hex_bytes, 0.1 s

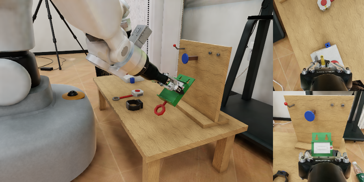R 131 212 565, 69 56 46, 54 2 -84, 70. L -18 230 1046, 24 97 7, -97 24 -7, 13. Camera 559, 0 36 93, 100 0 0

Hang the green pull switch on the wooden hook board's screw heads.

8638698077EC92A7FD755800800800800800800FFF
